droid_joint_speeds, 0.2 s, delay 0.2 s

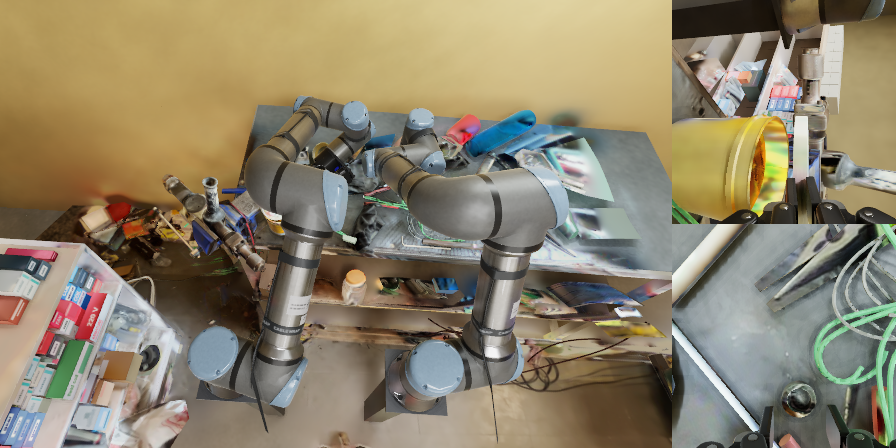R joints -76 -118 -98 -53 90 116, 633 -225 44, 0 0 -100, -98 21 0, 39. L joints -104 -140 -58 -141 121 100, 502 129 143, -67 68 -30, -21 21 95, 10. Camera -167 -18 1088, 51 1 -86, 6 -100 2

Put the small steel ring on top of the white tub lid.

[0.00, -0.05, -0.02, 0.08, 0.00, 0.00, 0.55, -0.01, -0.05, 0.07, -0.03, -0.01, 0.00, 1.00]
